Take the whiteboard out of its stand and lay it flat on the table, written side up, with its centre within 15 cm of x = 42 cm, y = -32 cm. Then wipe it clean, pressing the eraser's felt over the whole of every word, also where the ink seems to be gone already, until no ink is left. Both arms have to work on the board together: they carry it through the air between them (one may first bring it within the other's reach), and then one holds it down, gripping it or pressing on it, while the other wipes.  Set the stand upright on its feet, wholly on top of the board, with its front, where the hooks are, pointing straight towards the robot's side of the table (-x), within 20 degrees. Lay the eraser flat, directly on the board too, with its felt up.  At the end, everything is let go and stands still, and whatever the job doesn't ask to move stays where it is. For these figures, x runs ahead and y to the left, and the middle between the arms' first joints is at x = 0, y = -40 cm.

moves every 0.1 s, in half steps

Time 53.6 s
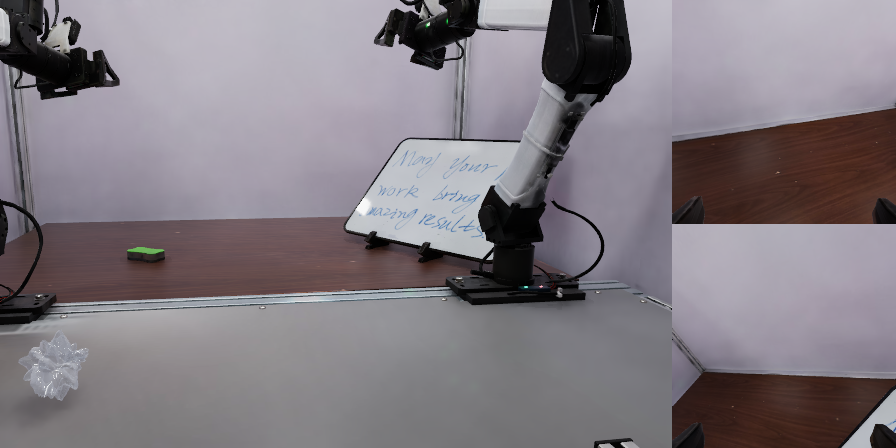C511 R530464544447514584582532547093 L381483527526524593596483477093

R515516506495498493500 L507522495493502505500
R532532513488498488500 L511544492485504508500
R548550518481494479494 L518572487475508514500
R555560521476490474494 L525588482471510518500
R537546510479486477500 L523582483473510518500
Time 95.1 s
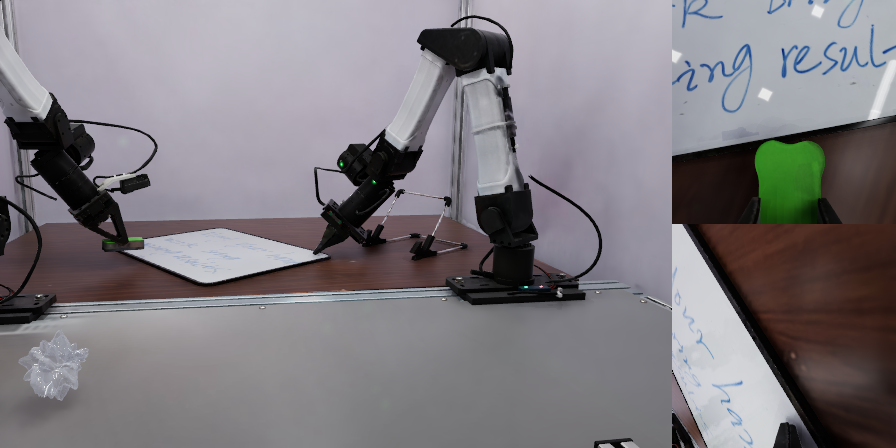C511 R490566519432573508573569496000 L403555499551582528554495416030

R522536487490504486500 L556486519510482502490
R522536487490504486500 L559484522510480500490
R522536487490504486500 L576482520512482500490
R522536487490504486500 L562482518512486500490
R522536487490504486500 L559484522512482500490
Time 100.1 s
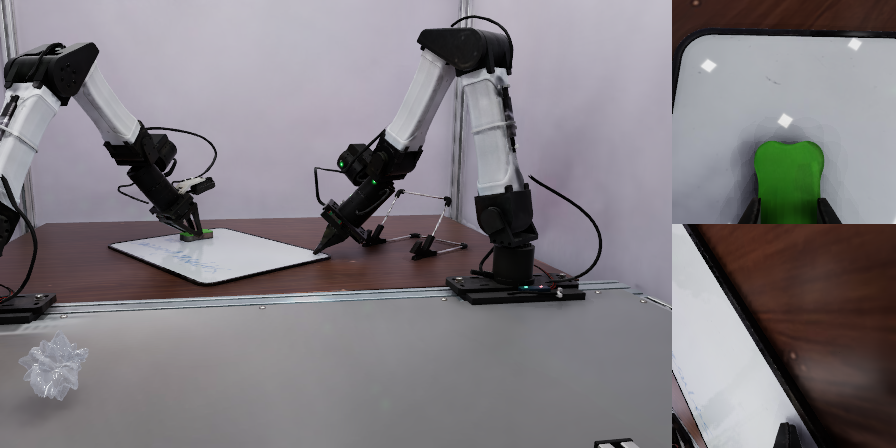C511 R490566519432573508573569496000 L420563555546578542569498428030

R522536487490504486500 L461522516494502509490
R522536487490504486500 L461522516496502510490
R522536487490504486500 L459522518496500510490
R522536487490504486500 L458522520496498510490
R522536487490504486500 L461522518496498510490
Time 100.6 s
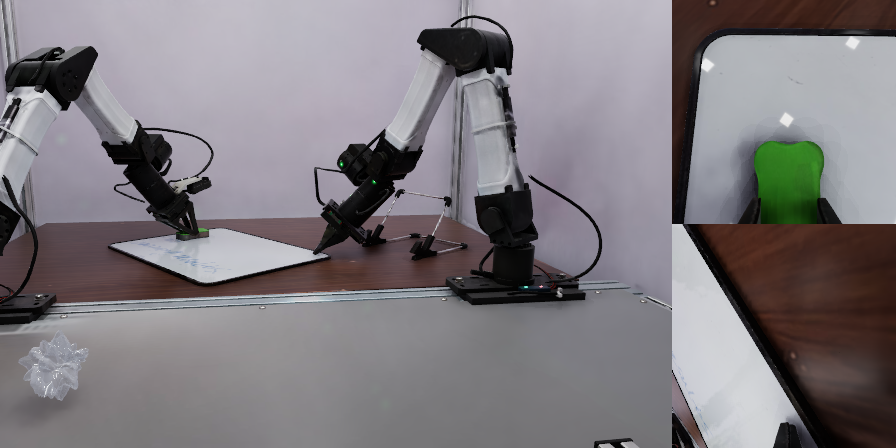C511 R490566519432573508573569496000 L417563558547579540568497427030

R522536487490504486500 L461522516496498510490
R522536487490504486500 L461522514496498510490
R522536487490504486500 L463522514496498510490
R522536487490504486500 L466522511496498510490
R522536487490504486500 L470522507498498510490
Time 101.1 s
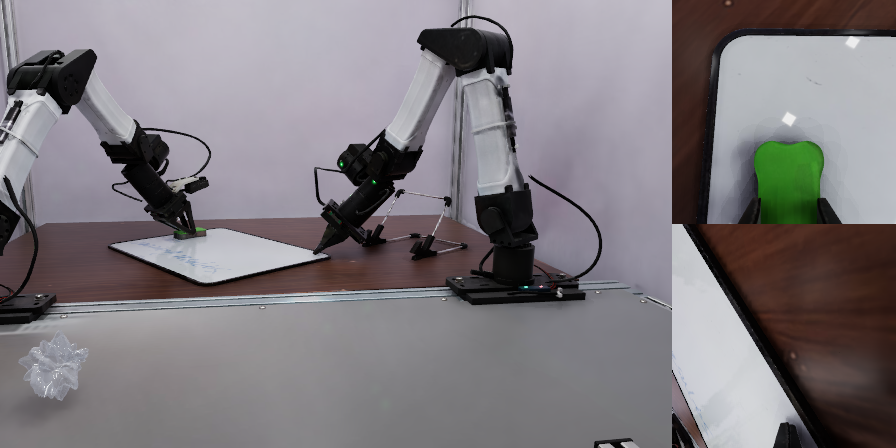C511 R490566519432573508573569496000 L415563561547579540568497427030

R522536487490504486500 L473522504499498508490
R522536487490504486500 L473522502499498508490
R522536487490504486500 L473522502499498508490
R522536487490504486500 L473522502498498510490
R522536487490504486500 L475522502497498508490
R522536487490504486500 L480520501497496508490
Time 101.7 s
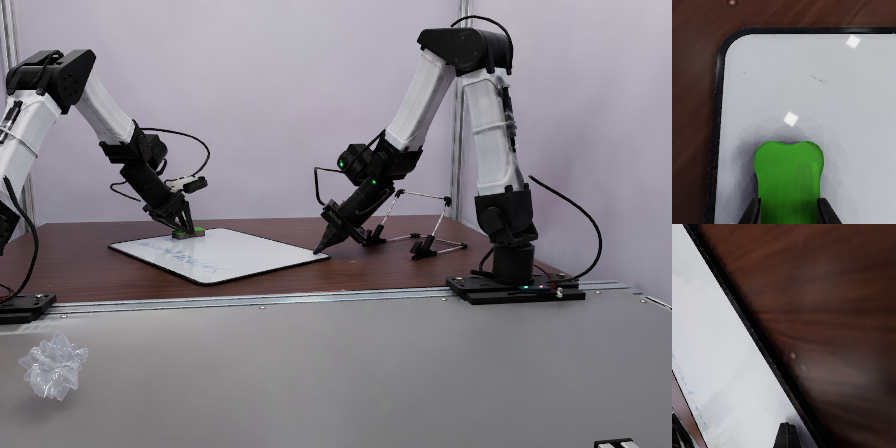C511 R490566519432573508573569496000 L414563561547579540567498426030

R522536487490504486500 L482520499497496508490
R522536487490504486500 L482520499497496508490
R522536487490504486500 L482522499497496508490
R522536487490504486500 L476524508497496508490
R522536487490504486500 L473526516497496508490
R522536487490504486500 L493528529497496508490
R522536487490504486500 L519528535495496507490
R522536487490504486500 L550528528495498507490
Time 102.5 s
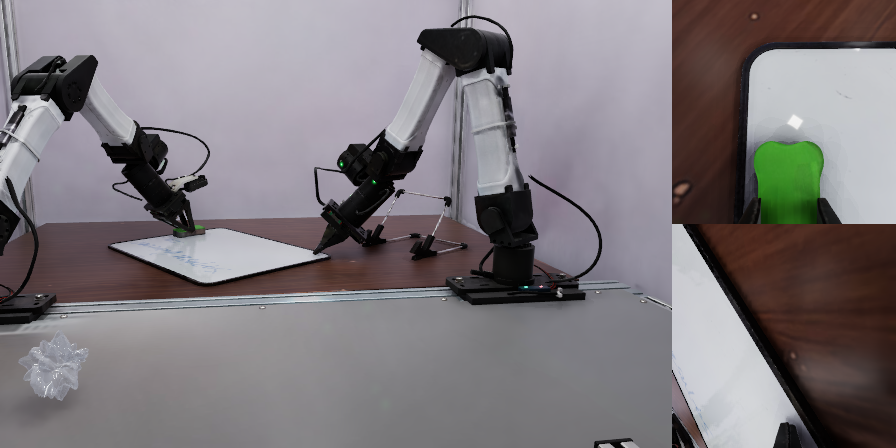C511 R490566519432573508573569496000 L414563567546578542568499427030

R522536487490504486500 L572528515493498507490
R522536487490504486500 L585530477491496507490
R522536487490504486500 L592530446489498504490
R522536487490504486500 L582532428488498502490
R522536487490504486500 L577534407486498502490
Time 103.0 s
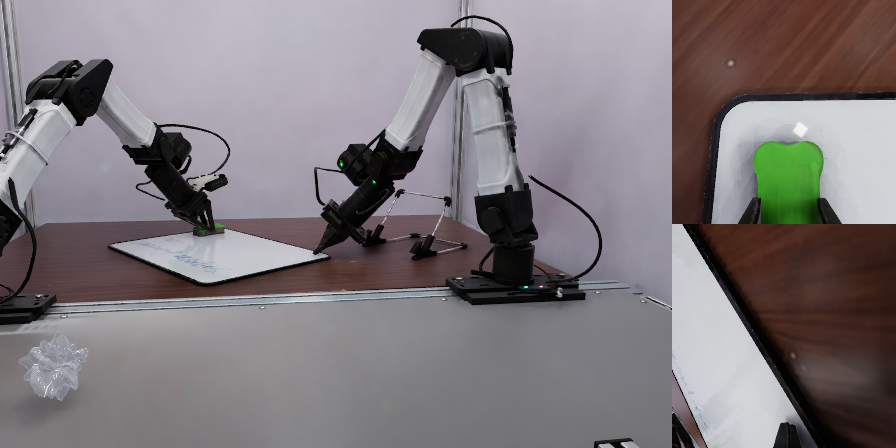C511 R490566519432573508573569496000 L426562568543577547569505428030

R522536487490504486500 L575532396484498501490
R522536487490504486500 L577534387481500503490
R522536487490504486500 L562534404481500503490
R522536487490504486500 L560534404481500503490
R522536487490504486500 L558534402482498501490
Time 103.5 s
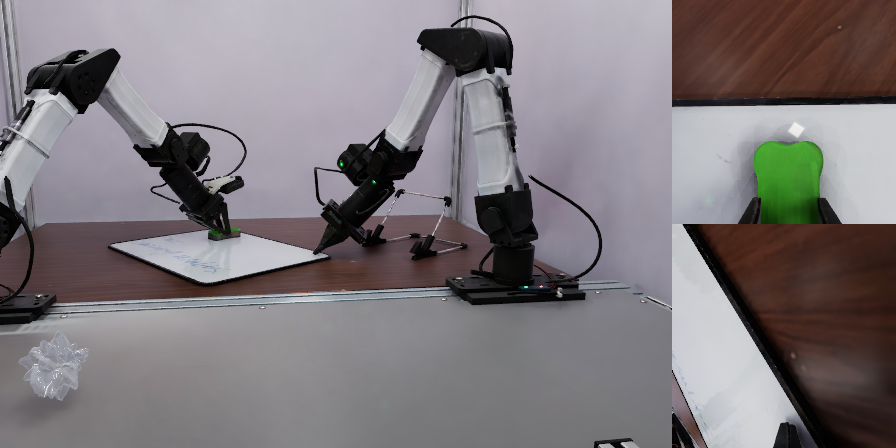C511 R490566519432573508573569496000 L437562558543577547569506428030

R522536487490504486500 L564534389481498503490
R522536487490504486500 L556534400479500503490
R522536487490504486500 L559534398479502503490
R522536487490504486500 L553534397479500503490
R522536487490504486500 L557534385481498505490
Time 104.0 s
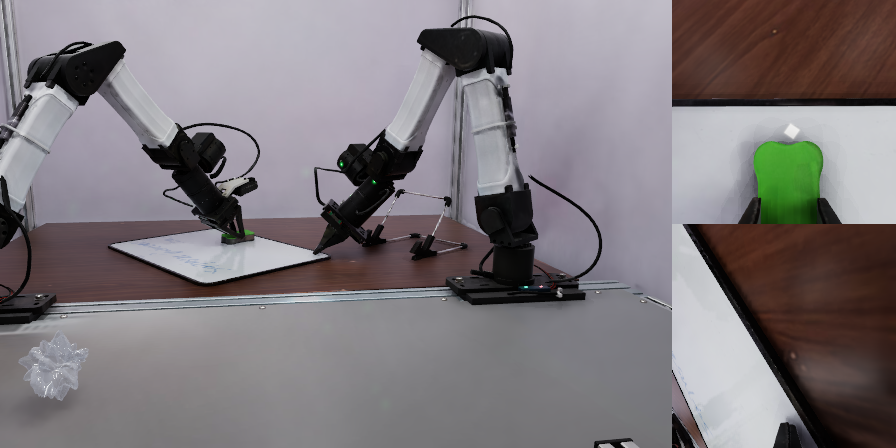C511 R490566519432573508573569496000 L446562548544576548570505428030

R522536487490504486500 L551532397481500505490
R522536487490504486500 L553532393481502505490
R522536487490504486500 L549534394481500505490
R522536487490504486500 L550534388481498505490
R522536487490504486500 L542534399481500505490
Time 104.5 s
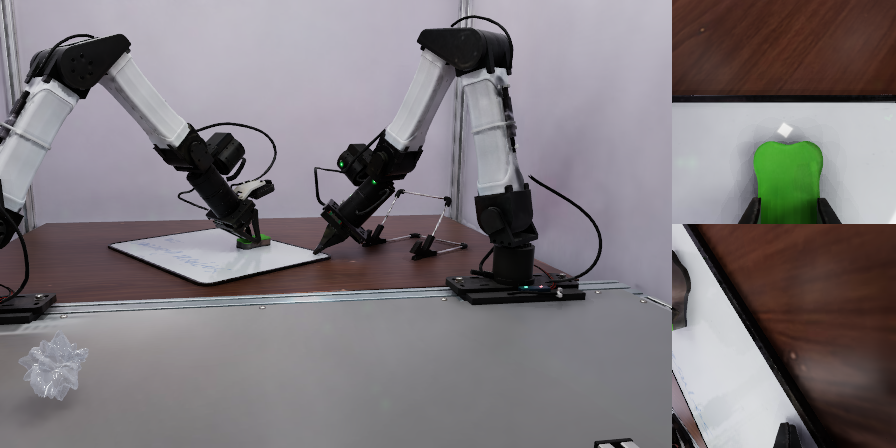C511 R490566519432573508573569496000 L457562535543577547570505428029

R522536487490504486500 L545534396481502505490
R522536487490504486500 L543534395481500505490
R522536487490504486500 L548534386483500505490
R522536487490504486500 L541534397483502507490
R522536487490504486500 L539534395483502507490
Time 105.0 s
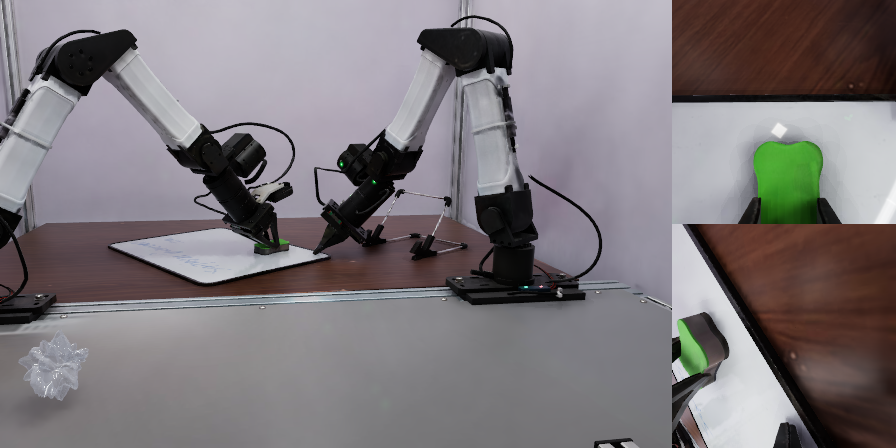C511 R490566519432573508573569496000 L468563524544576547569504428029

R522536487490504486500 L535534396483500507490
R522536487490504486500 L535534392483500507490
R522536487490504486500 L541534379483502507490
R522536487490504486500 L540534373482502509490
R522536487490504486500 L523534392482500509490
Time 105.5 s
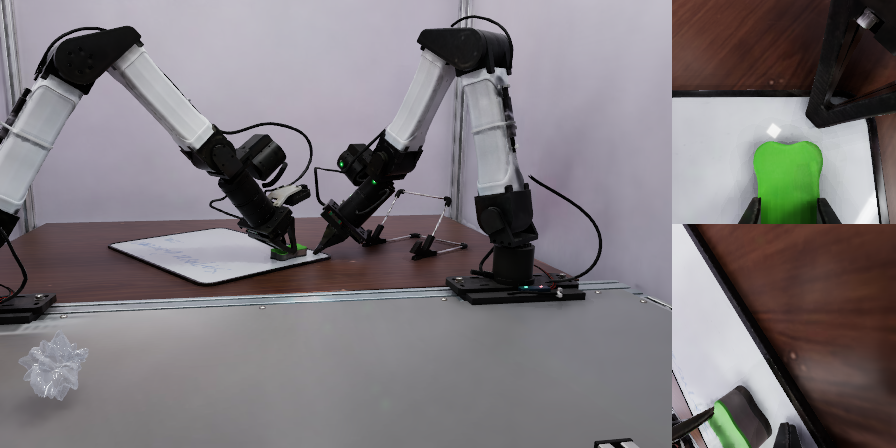C511 R490566519432573508573569496000 L478563512545576547569503428029

R522536487490504486500 L488534399482500509490
R522536487490504486500 L452536405484500510490
R522536487490504486500 L416536418484500512490
R522536487490504486500 L398534427484500512490
R522536487490504486500 L403534444486502512490
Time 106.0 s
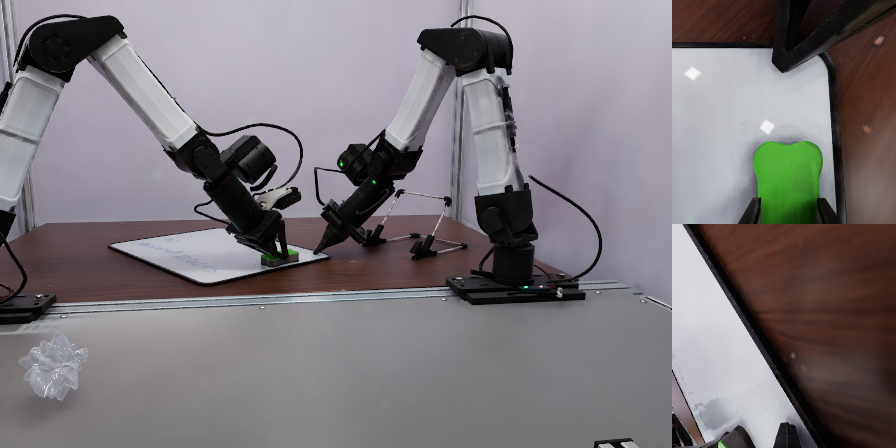C511 R490566519432573508573569496000 L472563501546576546569501428029

R522536487490504486500 L400534456486502512490
R522536487490504486500 L393532471488502514490
R522536487490504486500 L388532476488502514490
R522536487490504486500 L387532494489504517490
R522536487490504486500 L391532509490504515490
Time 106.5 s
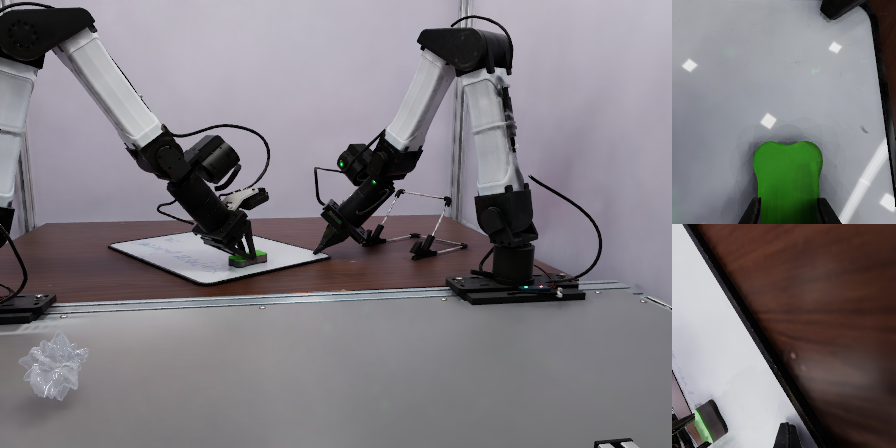C511 R490566519432573508573569496000 L457563501547576544570498429029

R522536487490504486500 L402532515492506515490
R522536487490504486500 L404532521492506515490
R522536487490504486500 L409532526491506517490
R522536487490504486500 L410532530489506517490
R522536487490504486500 L408532534489504517490
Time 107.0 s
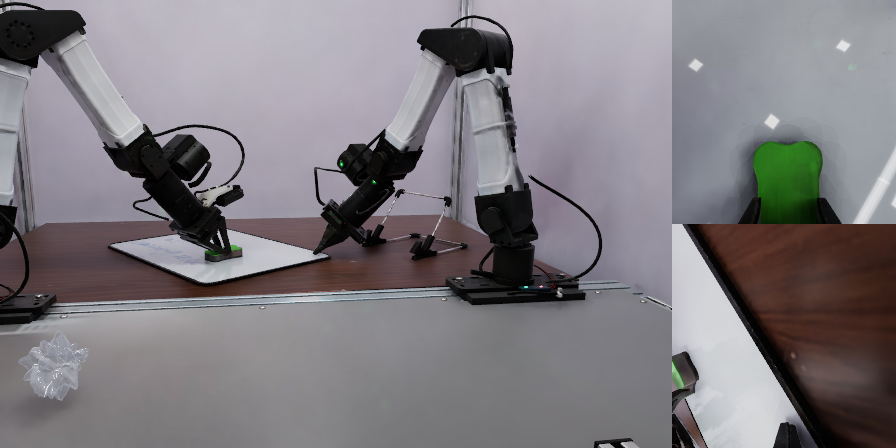C511 R490566519432573508573569496000 L444563512547576545570499429029

R522536487490504486500 L413530537490506515490
R522536487490504486500 L419530536490506515490
R522536487490504486500 L421532538490506515490
R522536487490504486500 L423532538488506514490
R522536487490504486500 L423532537488506512490
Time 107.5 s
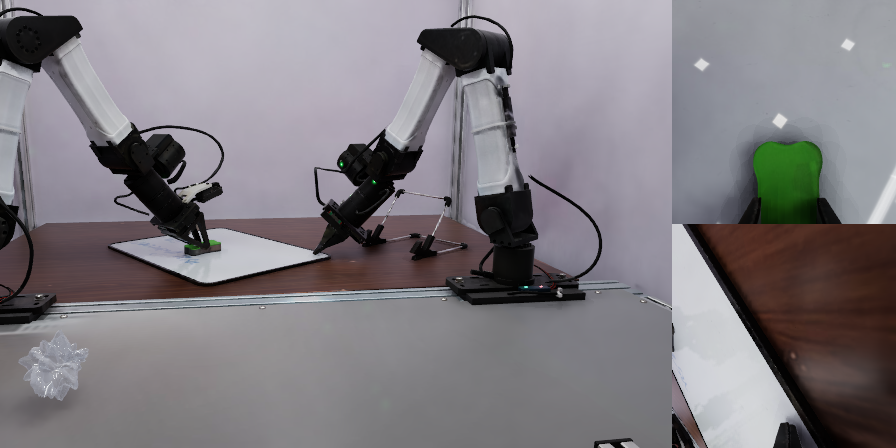C511 R490566519432573508573569496000 L431563524546576545570499428029

R522536487490504486500 L421532538488504512490
R522536487490504486500 L421532538488504512490
R522536487490504486500 L425532537488504512490
R522536487490504486500 L425532539488504512490
R522536487490504486500 L423532538488504512490
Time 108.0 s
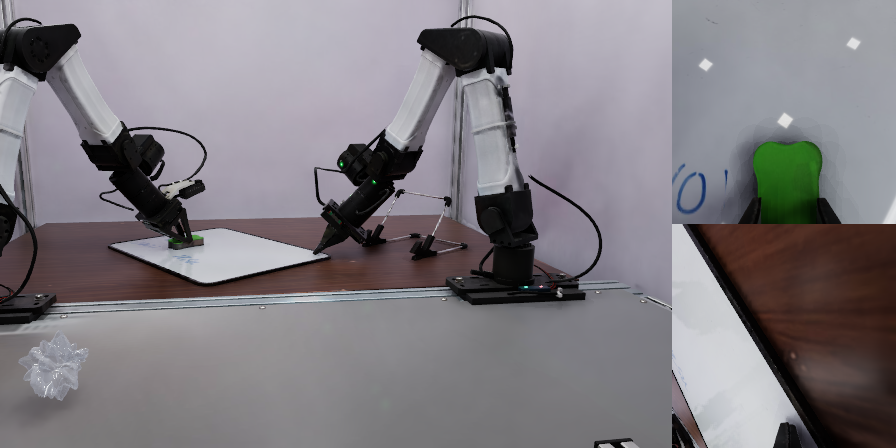C511 R490566519432573508573569496000 L419563537547577544569500428029

R522536487490504486500 L423532537488504510490
R522536487490504486500 L421532538488502510490
R522536487490504486500 L423532538488502510490
R522536487490504486500 L428532535486502510490
R522536487490504486500 L424532522486502510490
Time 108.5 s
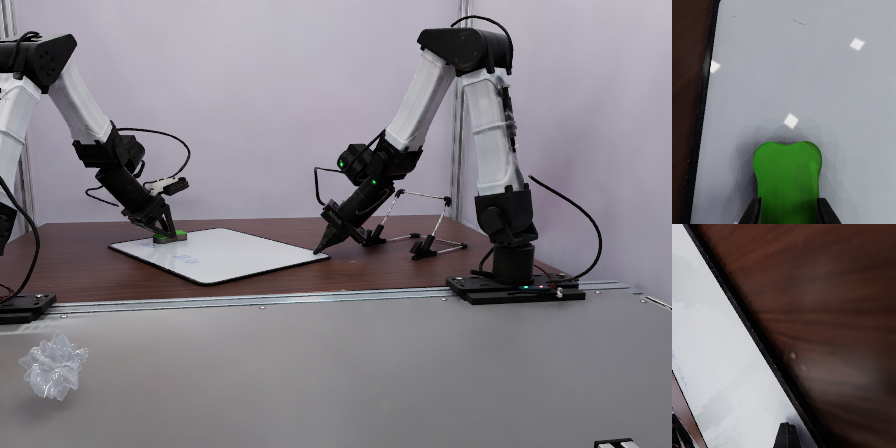C511 R490566519432573508573569496000 L406563550547577544569500428029

R522536487490504486500 L420532508486502510490
R522536487490504486500 L422534466488502510490
R522536487490504486500 L430534430489500508490
R522536487490504486500 L453534426487500508490
R522536487490504486500 L469534404484500512490
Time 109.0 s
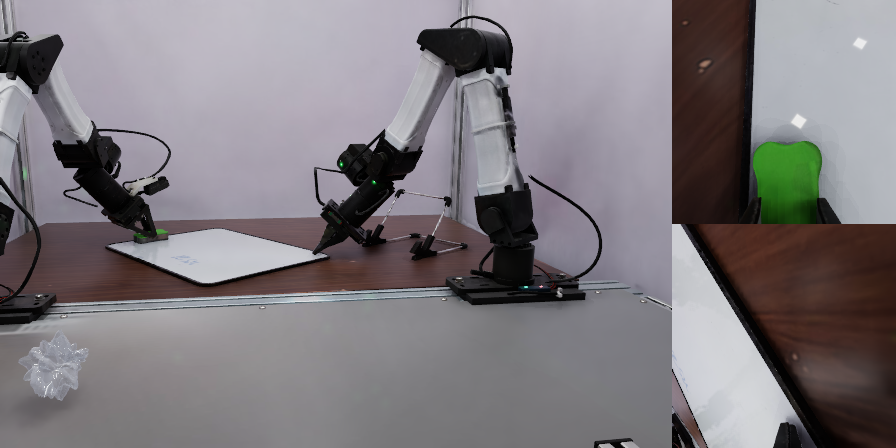C511 R490566519431572508572569497000 L396562549547575546569502427029

R524536488488504484500 L489536393482500509490
R524536488488504486500 L499536403482500509490
R524536488488504486500 L522536400481500507490
R524536488488504484500 L541534407481498507490
R524536488488504484500 L557534396481498507490
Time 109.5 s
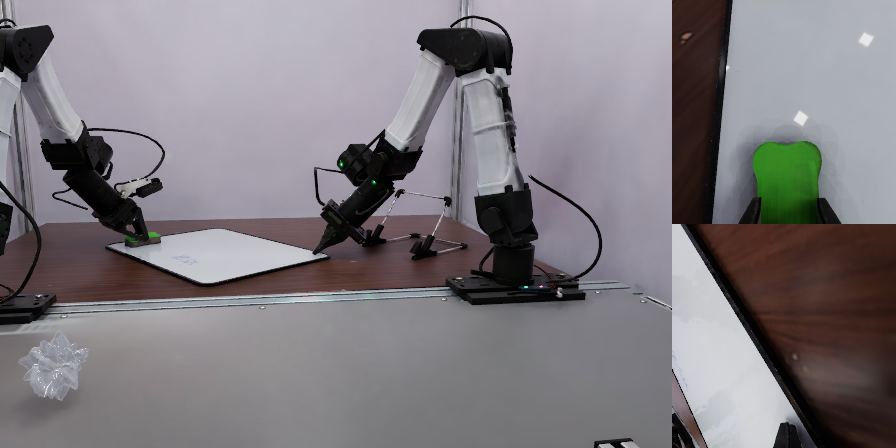C511 R490566519431572508572569497000 L395562540545575548569505428029

R524536488488504484500 L571536384477498504490
R524536488488504486500 L573536384477498503490
R524536488488504484500 L571536386478496501490
R524536488490504484500 L551536405478496501490
R524536488490504486500 L550536403478496501490
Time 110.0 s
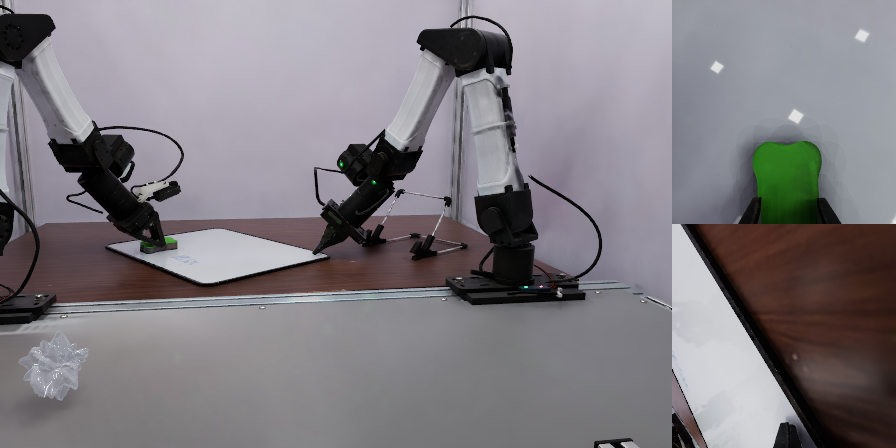C511 R490566519431572508572569497000 L409562526544576548568507427029

R524536488488504486500 L550536401478496501490
R524536488488504484500 L559536384477496503490
R524536488488504484500 L549536396477498503490
R524536488488504484500 L544536400477496503490
R524536488488504486500 L540536401477494503490
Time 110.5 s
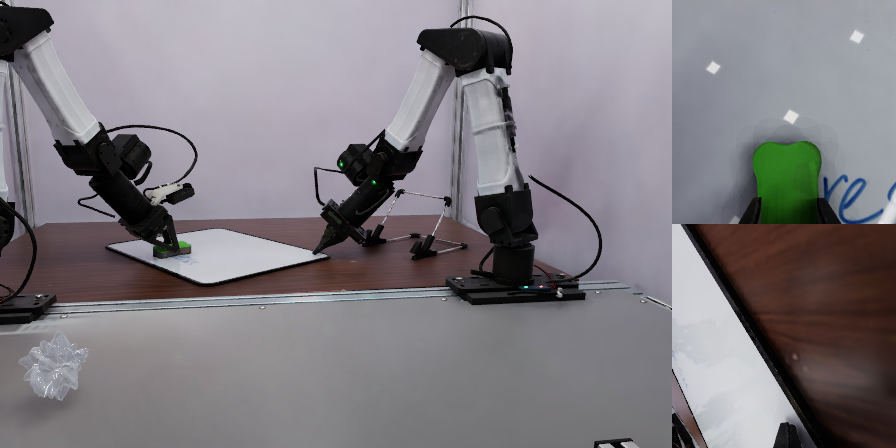C511 R490566519431572508572569497000 L419562516544576548568506427029

R524536488488504486500 L550536388479496503490
R524536488488504484500 L540536399477498504490
R524536488488504484500 L536536400477496504490
R524536488490504486500 L534536402479494505490
R524536488488504486500 L542536387479496505490
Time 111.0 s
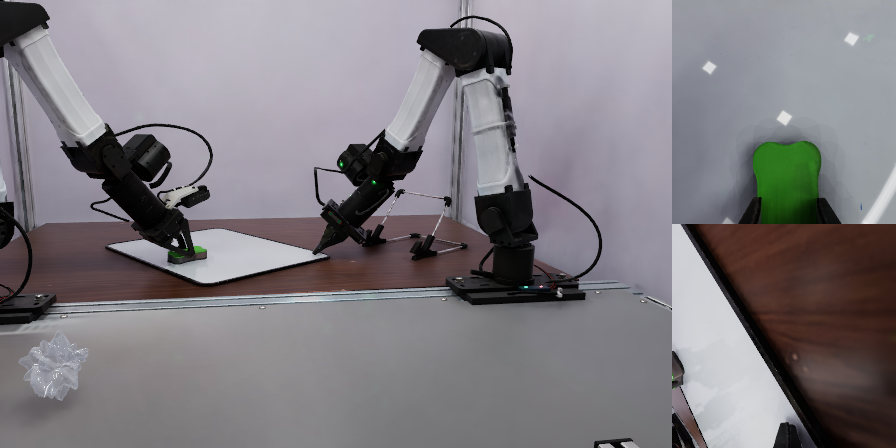C511 R490566519431572508572569497000 L430562505545576547568505427029

R524536488488504484500 L530536401479498507490
R524536488488504484500 L525536405479494507490
R524536488488504486500 L522534410481494507490
R524536488488504486500 L527534403481496507490
R524536488488504484500 L521536406480498509490
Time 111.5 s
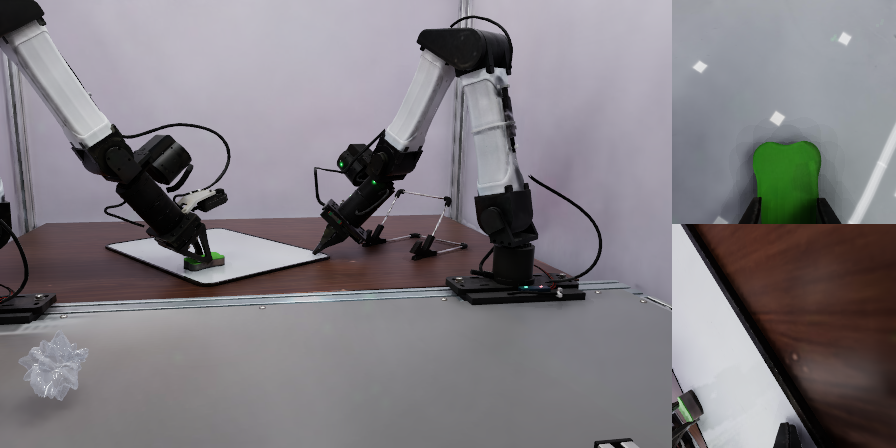C511 R490566519431572508572569497000 L441562493546576546568504427029

R524536488488504484500 L501536427482496509490
R524536488488504484500 L494536436482496509490
R524536488490504486500 L493536440482496509490
R524536488490504486500 L496536437482498511490
R524536488488504484500 L496536437482500511490
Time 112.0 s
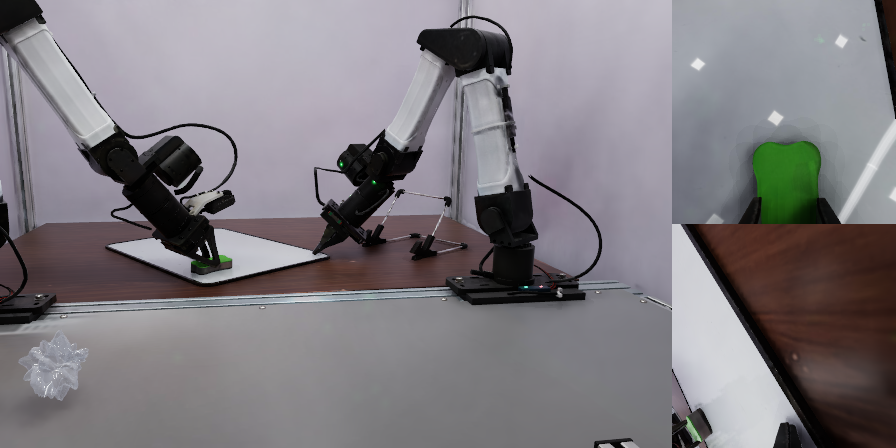C511 R490566519431572508572569497000 L445562488545576547570503428029

R524536488488504484500 L491536442484500512490
R524536488488504484500 L490534446484502512490
R524536488490504486500 L492534448484502512490
R524536488490504486500 L492534446484502512490
R524536488488504484500 L492534450484502512490
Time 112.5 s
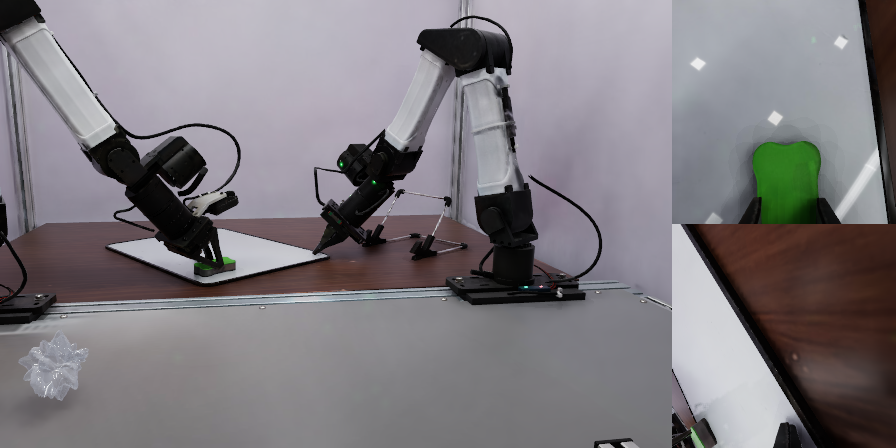C511 R490566519431572508572569497000 L447562485545576548570503429029

R524536488488504484500 L489534456484504512490
R524536488488504484500 L484534459484504512490
R524536488490504486500 L484534461484504512490
R524536488488504486500 L484534461484504512490
R524536488488504484500 L484534461484504512490
R524536488488504484500 L484534461484504512490
R524536488488504484500 L484534461484504512490
R524536488490504486500 L484534461484506512490
R520518489490504486500 L488510472484506512490
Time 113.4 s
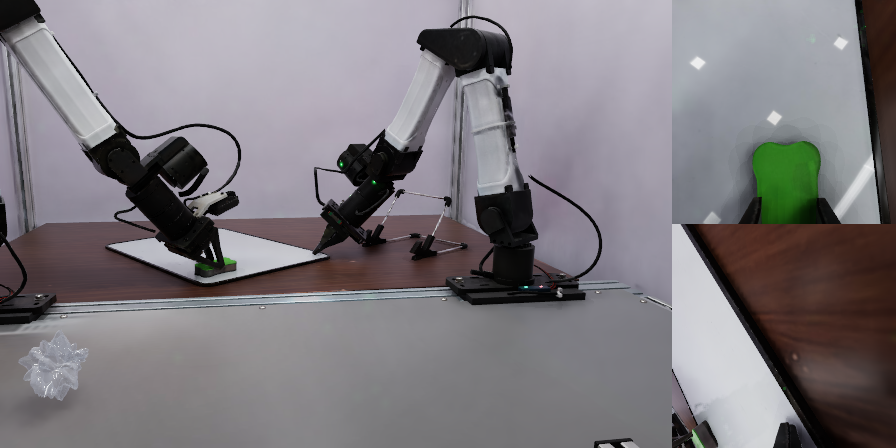C511 R490566519431572508572569497000 L447562485545576548571502430029

R516500490488504484500 L491486480484506512490
R509476495492504485514 L495460493481504505490
R500450498496502487506 L501438504480502497490
R492438501509498493510 L507430519479500480490
R485430506522494499500 L519426531479498466490
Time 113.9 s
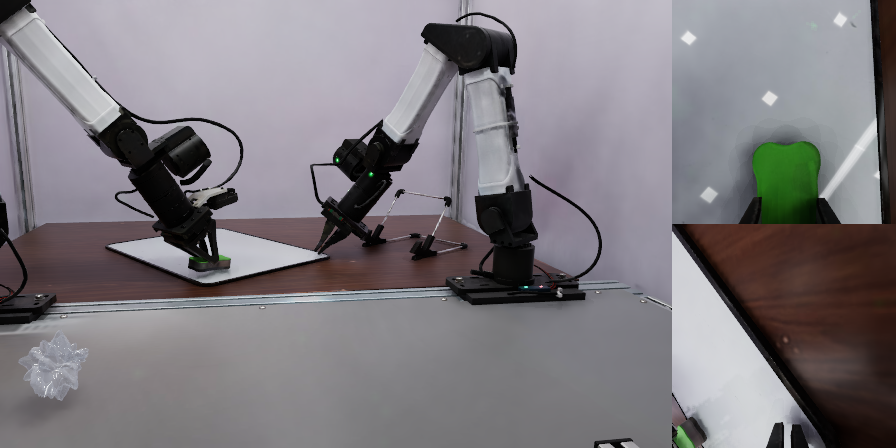C511 R491565517438578506578562494008 L444560486541583538572497431029

R469422515539488508514 L527428535479496454490
R460418522552484514509 L535430534478496446490
R457420526558480517514 L543426535479496440490
R457422526564480520508 L548420540480496436490
R460426524566478520514 L553416547482494432490
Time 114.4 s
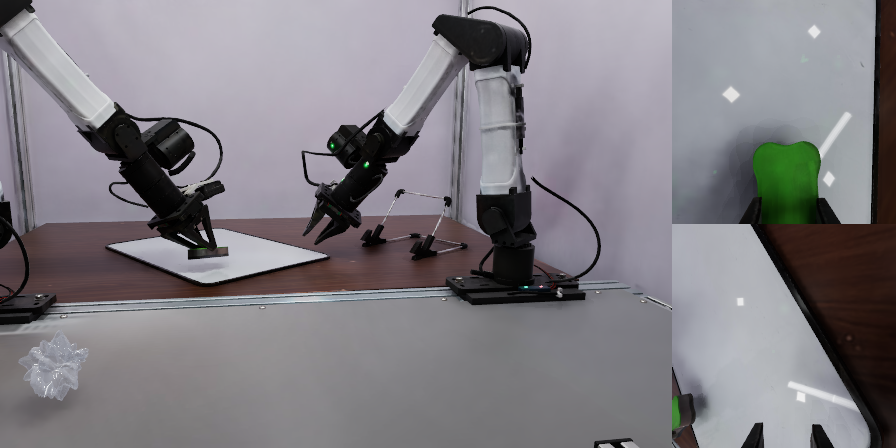C511 R487558517435574517576563516028 L442557492554579528574470441029

R460424524568478521509 L557416549482494432490
R455418527568478521514 L555418549482494432490
R453412529569478523508 L553414549484496433490
R453410527569478525514 L551410551484496433490
R456410523571478525509 L548408552486496433490
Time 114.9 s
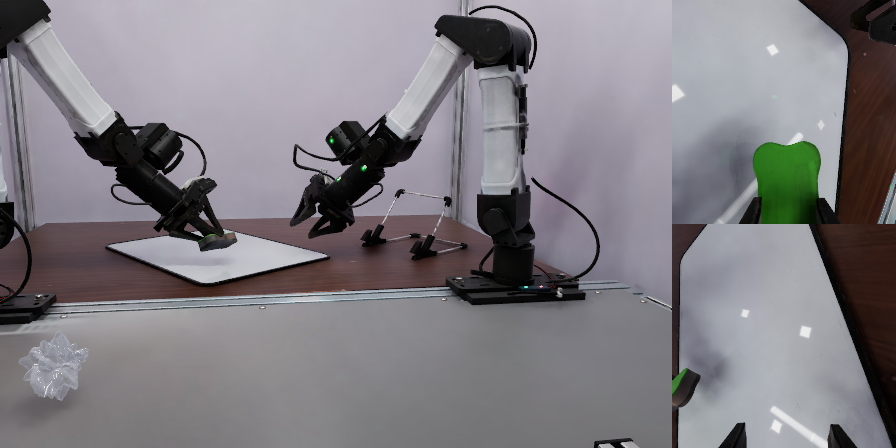C511 R482554518429564528569557544049 L445553500572566522568440457029

R456406523571478525514 L548406554486494433490
R454402523571478525508 L546404554486494433490
R452400523571478525513 L542404553486496433490
R454402519571478525509 L540400553488496433490
R457408516569478523514 L538398555490496434490
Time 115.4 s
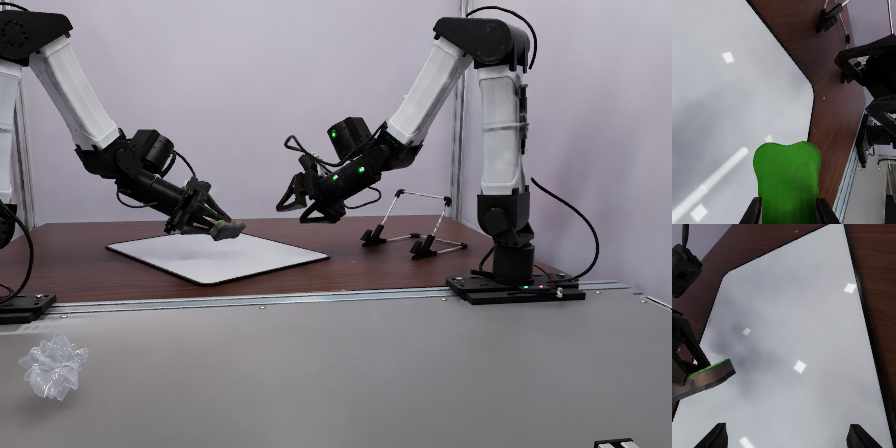C511 R477547519421550535558545567067 L447550507585549521553419474029

R459414514569478523509 L536396552490496436490
R459420514567478523514 L534396552490496436490
R462422512568478521509 L530394553492496436490
R462420508568476521514 L526394551492494436490
R463416504565476522509 L525394548494496438490
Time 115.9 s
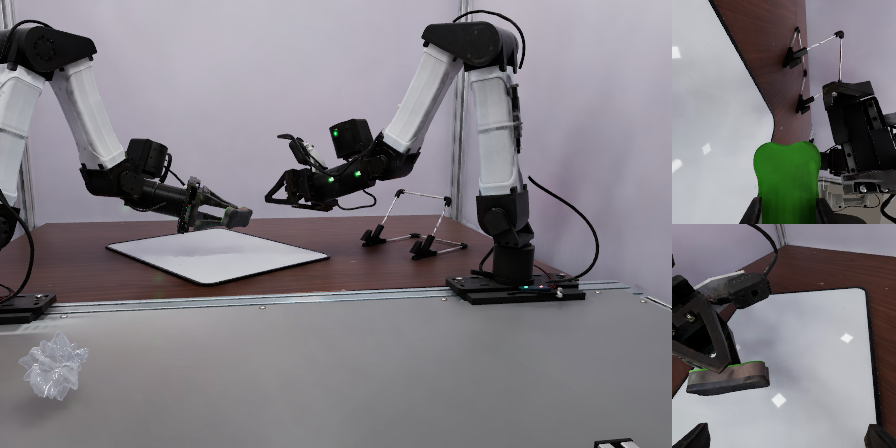C511 R472540522414532539546521586089 L450546517593525525527404496029

R467424501553480521505 L521398536502498450490
R474430500544482519500 L520398529505500454490
R478434501538486518500 L516402525507500459490
R480436499532486517500 L515410523506502462473
R480442501530488517500 L513420520505502466473
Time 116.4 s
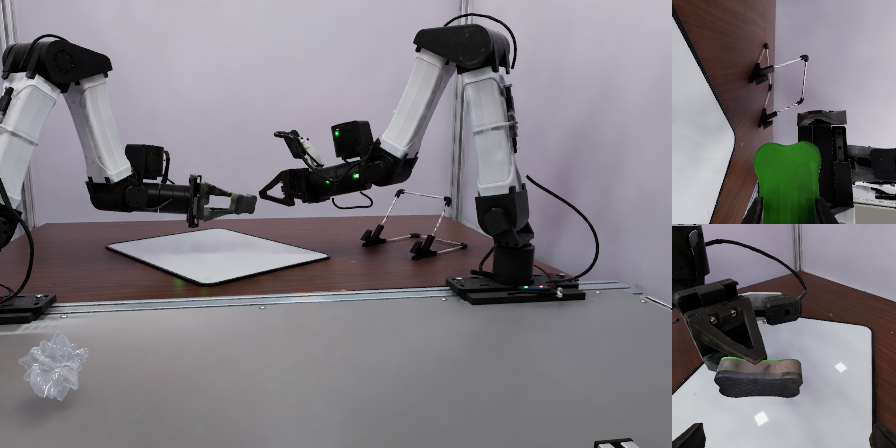C511 R469536521410523537539506592092 L451541523595510529508401506027

R484446501524490516500 L511422520507500469473
R485448504520492515500 L509424518509500469490
R487448504516494515500 L509426520509500469490
R487450504514494514500 L508432513510500473490
R487450504514496514500 L506432511513500480490
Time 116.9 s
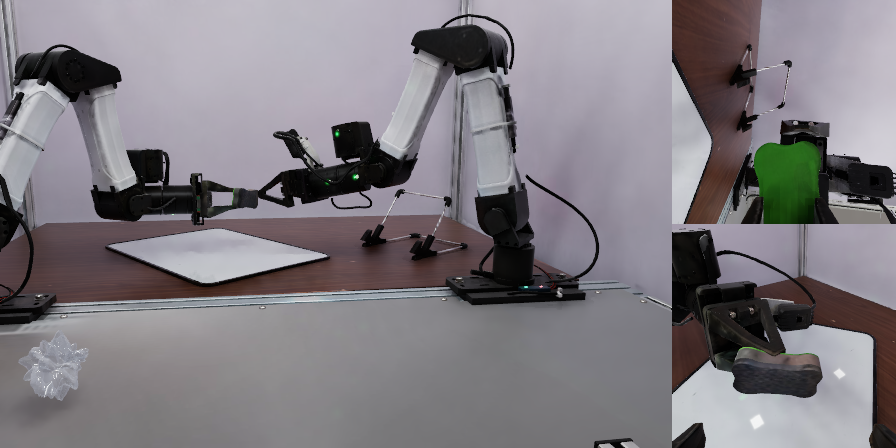C511 R468535521409521535537503593092 L452539525595501530497401512027

R489450504512496514500 L505434507517500484490
R489454504512496514500 L505438505518500487490
R491460505508498511500 L505440507518500489490
R491470503507498509500 L505440505518500489490
R496484501 L505446505518500491490
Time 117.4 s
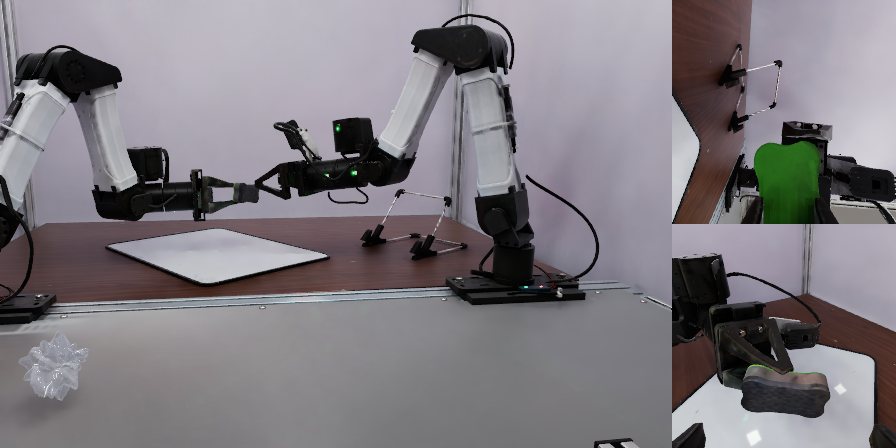C511 R466530521407513534534500594092 L453536526595497530494401510027

R500494500 L504456501513500492490
L502468498511500496490
L502476498507500497490
L500482498
L500488498
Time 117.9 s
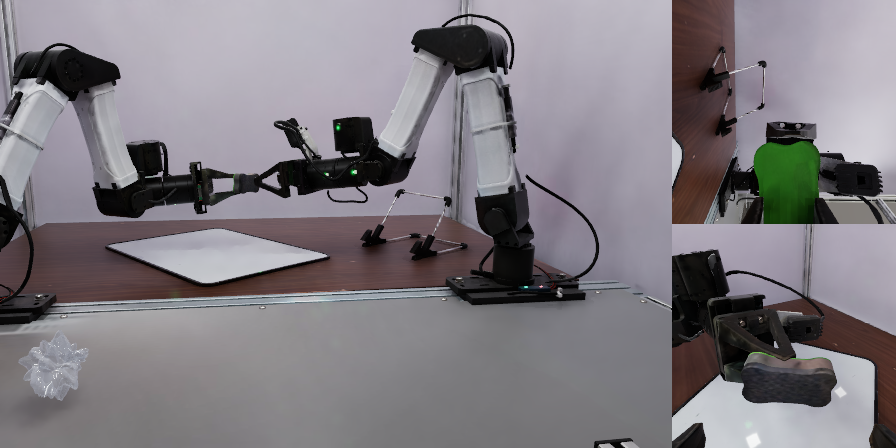C511 R466529521407512534534500594092 L453531526595493530491401505027

hold
L500504500
L500508500
L500506500
L500506500
L500506500
L500506500
L500506500
L500506500
L500506500
L500506500
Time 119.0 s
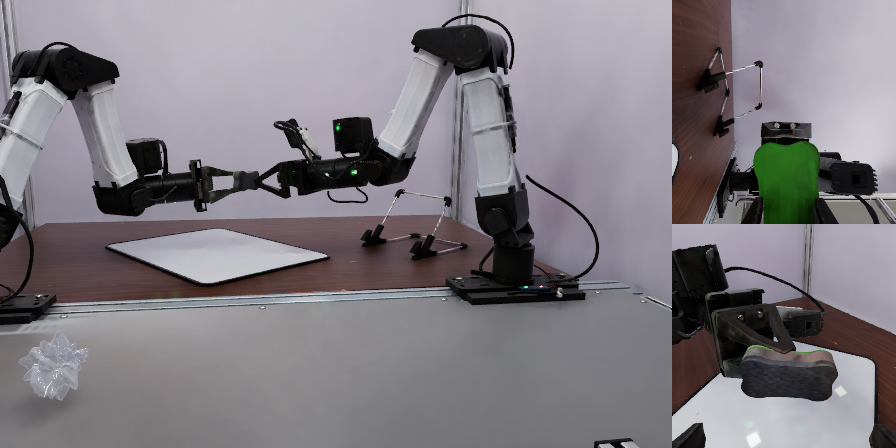C511 R466530521407513534534500594092 L453531526595492530491401504027

L500506500
L500506500
L500506500
L500504500
L500504500
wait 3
R487504506
R474504510
R459506518
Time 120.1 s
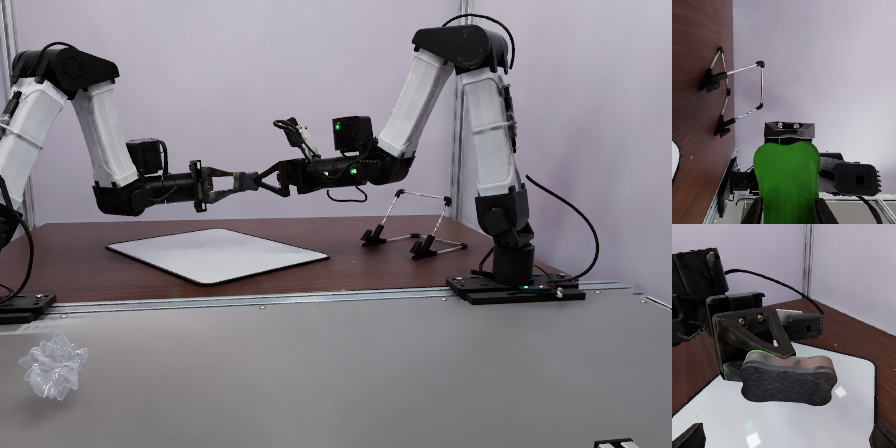C511 R465528522407512534534500594092 L453531526595493530491401505027

R452510525
R454522521
R459528514497500495500
R464526509497500495500
R466522509
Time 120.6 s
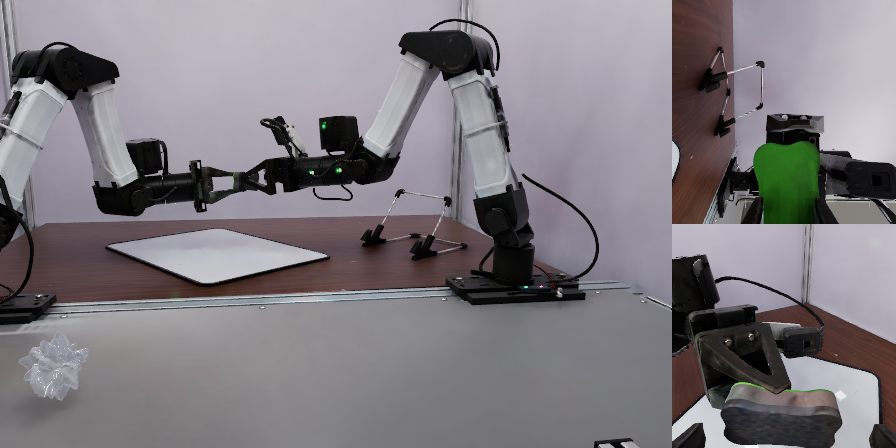C511 R459528525407511534534499594092 L453531526595493530491401505027

R470522509
R477522506
R477522506
R475524506
R470522507
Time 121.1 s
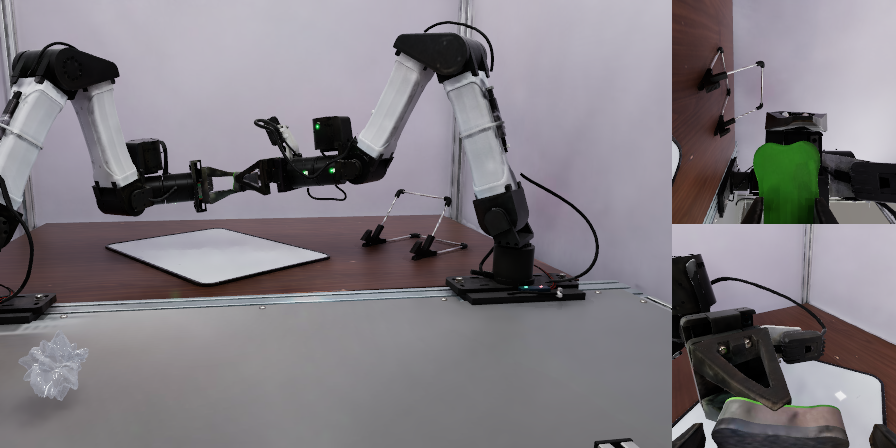C511 R456528526407511534535499594092 L453531526595493530491401505027

R477522506
R483522503
R488522502
R488522500
R488520500
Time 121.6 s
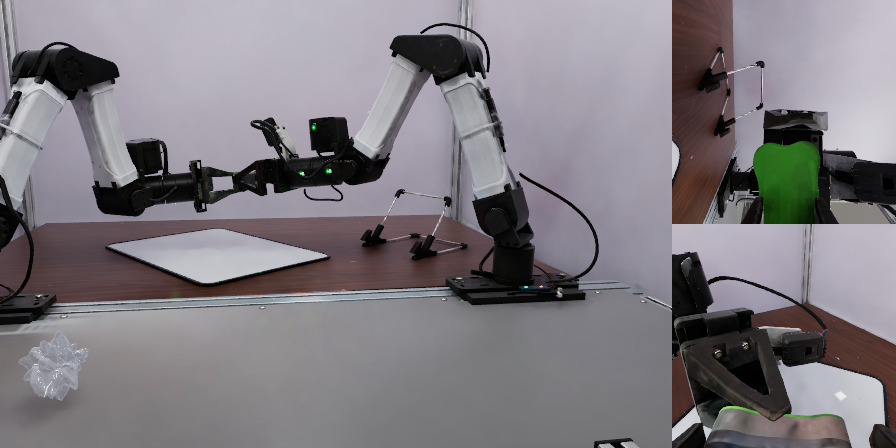C511 R454529527407512534535499594092 L453531526595493530491401505027

R490518500
R494510501
hold
hold
hold
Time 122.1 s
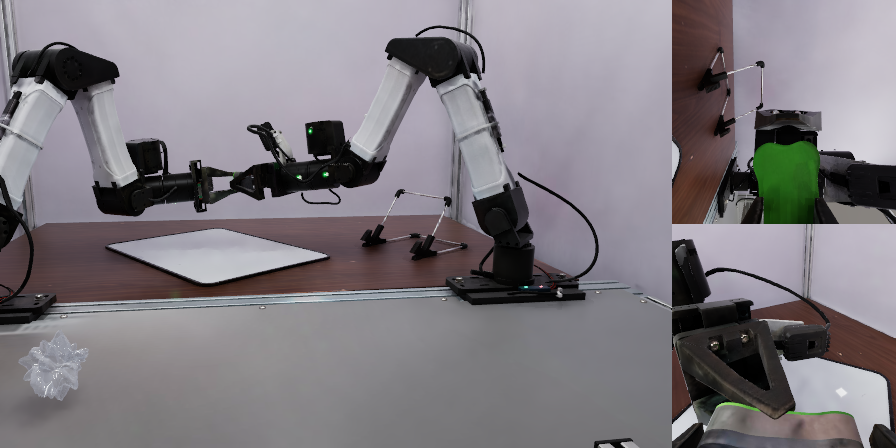C511 R453531527407513534535500594092 L453531526595493530491401505027

hold
hold
R500500500500500500460
R500500500500500500460
R500500500500500500471
R502500502500500500484
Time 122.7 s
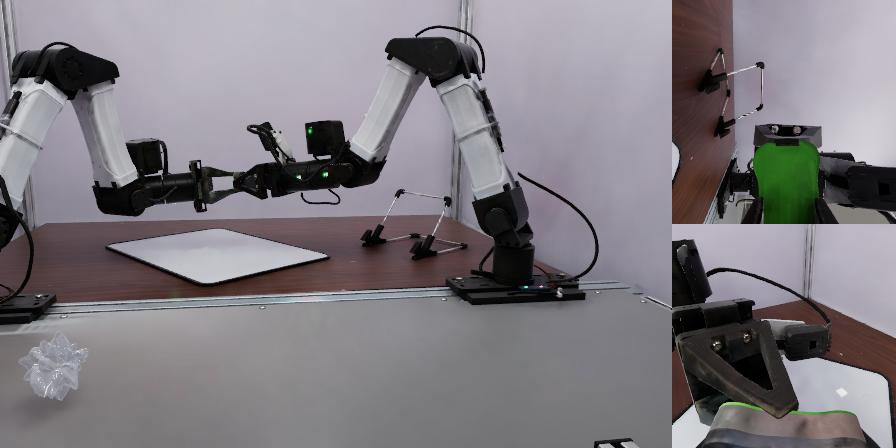C511 R453531527407513534534500594065 L453531527595493531491401505027

R502500502500500500484
R502500500500500500484
L500502498500500500514
hold
hold
L500500500500500500488
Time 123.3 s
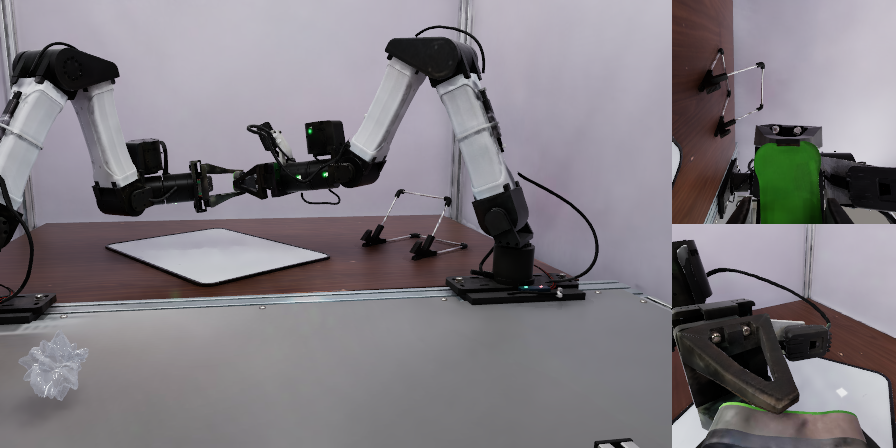C511 R453531527407513534534500594065 L453531527595493531491401505038

L498500500500500500487
L500500500500500500491
hold
hold
hold
L498500500500500500527
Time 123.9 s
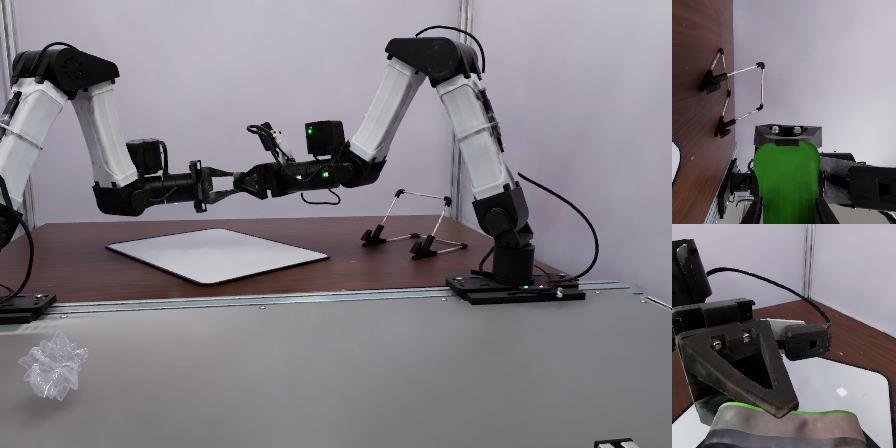C511 R453531527407513534534500594065 L453531527595493531491401505028

L496500499500500500527
R511498498 L481500495500500500524
R519498493 L465498490500502500507
R532502487497500493490 L438496484500502500505
R544502481494502489490 L418484483
